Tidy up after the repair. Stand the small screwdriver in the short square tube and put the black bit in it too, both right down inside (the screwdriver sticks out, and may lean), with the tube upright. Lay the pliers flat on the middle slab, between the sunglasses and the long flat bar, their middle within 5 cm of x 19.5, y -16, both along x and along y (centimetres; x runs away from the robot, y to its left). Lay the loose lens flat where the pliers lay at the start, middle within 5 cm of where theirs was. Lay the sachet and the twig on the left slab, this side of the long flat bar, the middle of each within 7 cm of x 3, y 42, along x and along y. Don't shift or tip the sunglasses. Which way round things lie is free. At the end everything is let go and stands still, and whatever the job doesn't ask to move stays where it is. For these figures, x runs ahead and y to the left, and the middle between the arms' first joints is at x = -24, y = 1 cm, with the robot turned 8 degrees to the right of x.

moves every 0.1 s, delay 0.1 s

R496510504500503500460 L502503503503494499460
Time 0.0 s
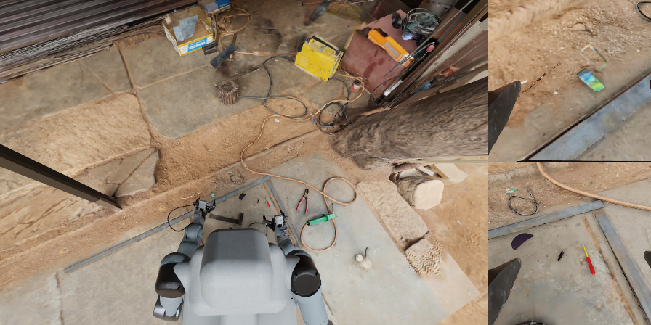C566 R545832321483558580598503519102e576756179 L443860347510558581599502487101e426781205

R492520508500506500460 L504507507505487498460
R487526510500508500460 L509513506504484497460e523508508
R487527511500508500460e493522517 L509513508504483497461e518508513
R486529511500508500460e498522521 L510513508498484496473
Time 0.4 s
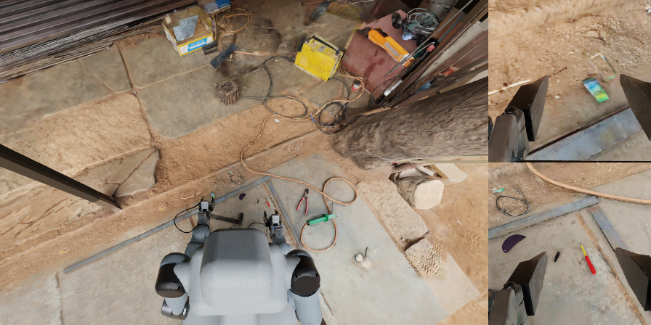C566 R542841325493558581600502507048e569762182 L443863351492551585600499510048e434783207

R485531511500507500469 L512513507493484495485
R483532511500508501484 L508507509490487495500e514508520
R486531512500509500494e488523524 L506506507486490494500e501508523
R486531511500509500500e495523528 L504501509486493496500
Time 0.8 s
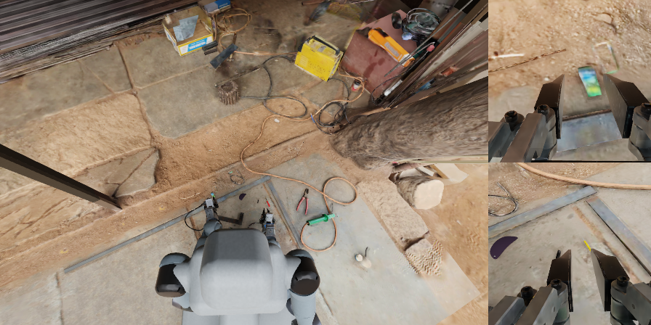C566 R538851329502557582600502496018e564770189 L446869352481564575596495528033e442787214

R484531512500507499500 L506498510486493495500
R483532511499508500500 L504501508484493495500e508507531
R485531512500508500500e485520530 L501500509485492495500e504507536
R487528511500508500500e493518532 L502499510487494496500
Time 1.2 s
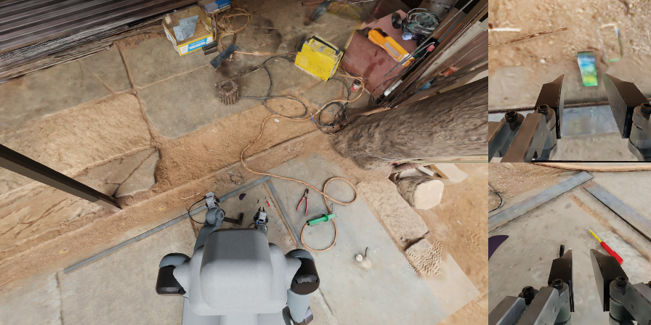C566 R532864334515557581598502481017e557779200 L447871354479582553591497541033e445789226

R488524510499506499500 L504501506488495496500
R488519508500505500500 L502502505490496497500e498502528
R493511505e505508519 L500501504495498499500e490501519
R496510503499503499500e512508521 L499503503496499500500
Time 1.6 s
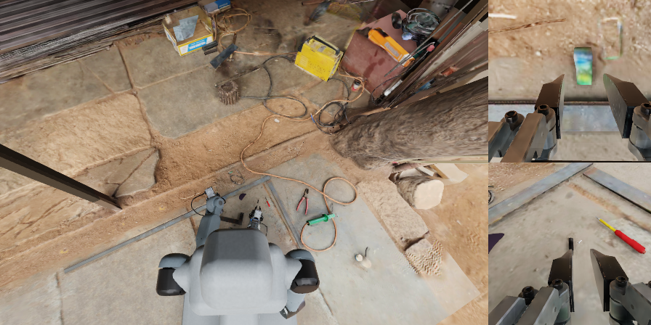C566 R529871337521557580596502474017e553784209 L449871355481590540589498546033e446791236

R495508506500502499500 L501507501495498499500
R491508506501502500500 L502506502496498498500e491500515
R495508503e505506517 L501506501497498499500e484500514
R496507503499502500500e511506520 L497505502497499501500
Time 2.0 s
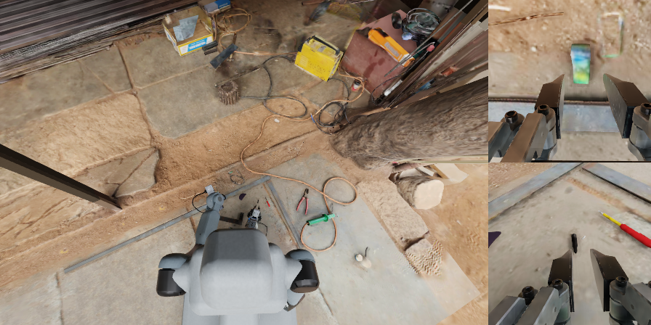C566 R528875339525557578595501469017e554786216 L448874356481592534587500549033e443791242

R496505505500501499500 L502504502497500499500
R494505505501501500500 L502504501497499499500e488499513
R495506502500502500500e506504517 L501505500497499499500e484498513
R498504501e509503515 L499502502
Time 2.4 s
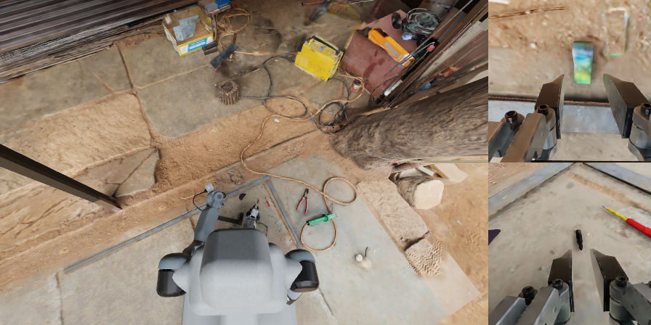C566 R527878339528557577594501465017e556788221 L449876356482594529586501550033e440791246

R497500503
hold
hold
hold
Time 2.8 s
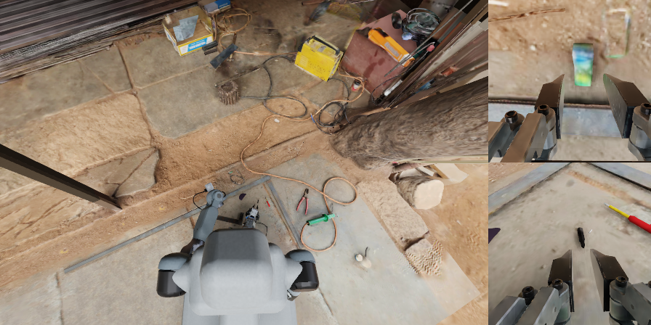C566 R526878340527557578594501466017e557788224 L449876356482594529587501550033e438790247

hold
L499502501
L498505503500499500500
L498505504
L498505504e481497512
L498505505500499501500e476496514
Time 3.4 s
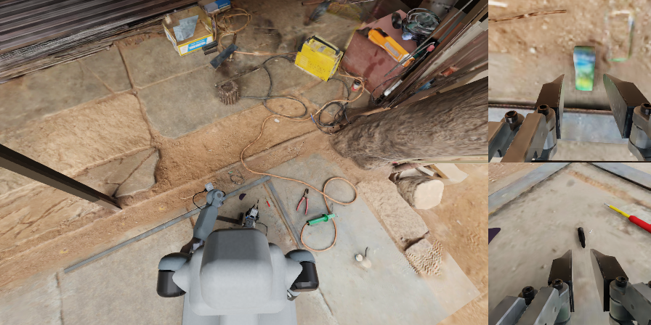C566 R526878340527557578594501466017e557788224 L449878357483594529586500551033e437790249

L494505505
L501506503
L500507501
L499506500e481495510
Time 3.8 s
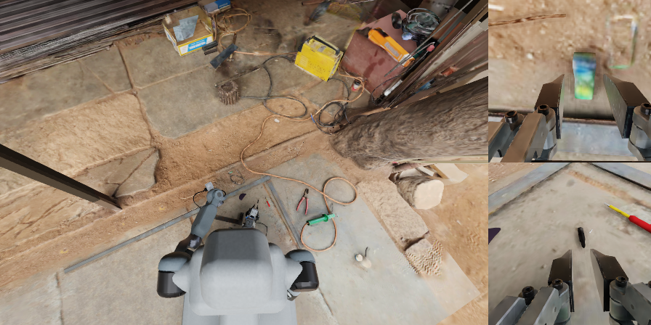C566 R526878340527557578594501466017e557788224 L448880358481594529586502551033e431789253

L499505501e477494512
L497503502
L502503500
L501504500e488496507
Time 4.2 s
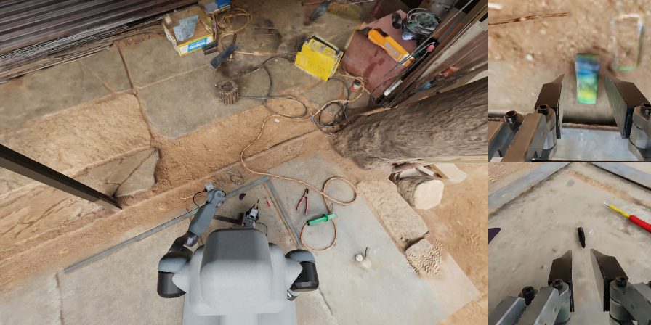C566 R526878340527557578594501466017e557788224 L448882358481594529586502551033e426787256

L501505500e486495509
L499505500
L500500500
L500500500
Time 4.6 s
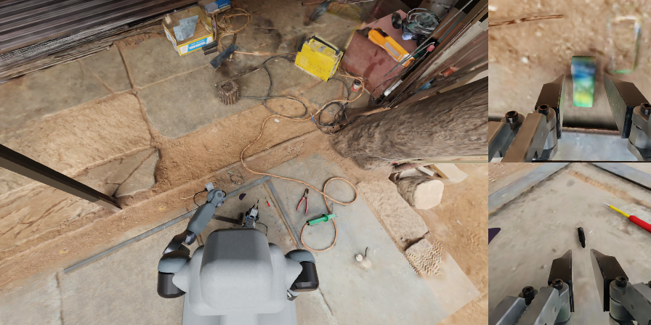C566 R526878340527557578594501466017e557788224 L448882359481594529586501551032e423786258

hold
hold
L501500500501500500467
L501500500501500500467
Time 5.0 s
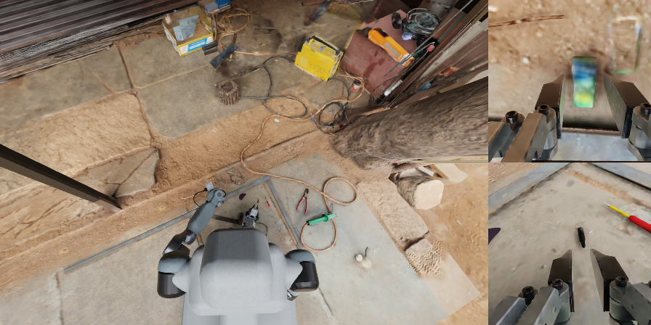C566 R526878340527557578594501466017e557788224 L448882360481594529586502552021e423786259

L501501499500500500479
L500500500500500500482
L500500500500500500482
L500500500500500500482
L501496500
L501492499
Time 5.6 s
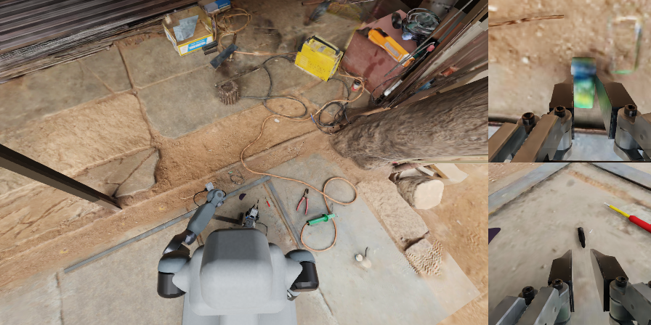C566 R526878340527557578594501466017e557788224 L448882359480594529586502552018e422786258

L501483500
L500476500e485495502
L501482502e486495504
L501491505
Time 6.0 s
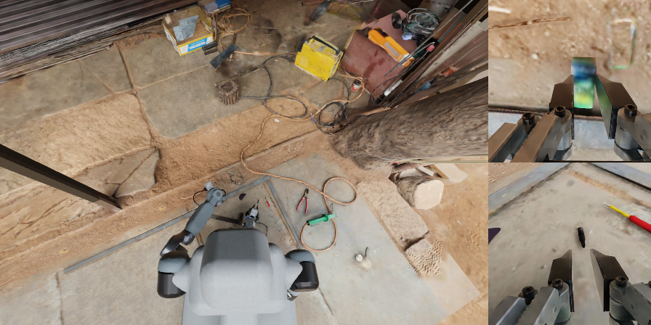C566 R526878340527557578594501466017e557788224 L447875359480594529585502552018e420786258

L503499501
hold
hold
R502500503
R503501505
